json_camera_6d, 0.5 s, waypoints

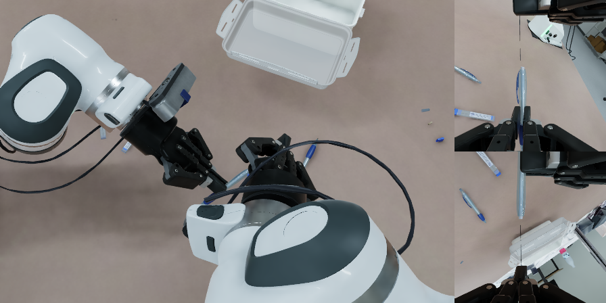R 79 -11 655, 18 -54 82, -75 -62 -24, 1. L -15 53 723, 73 64 25, -19 54 -82, 8. Camera 799, 1 -43 -90
{"right": {"position": [0.079, -0.011, 0.655], "rotation": [-0.639, 0.573, 0.513, -0.747, -0.620, -0.239], "gripper": 0.001}, "left": {"position": [-0.015, 0.053, 0.723], "rotation": [0.660, -0.542, -0.519, -0.194, 0.545, -0.816], "gripper": 0.008}}

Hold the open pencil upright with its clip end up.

{"right": {"position": [0.078, -0.008, 0.654], "rotation": [-0.653, 0.560, 0.510, -0.734, -0.632, -0.247], "gripper": 0.000}, "left": {"position": [-0.015, 0.054, 0.723], "rotation": [0.664, -0.538, -0.520, -0.193, 0.548, -0.814], "gripper": 0.005}}
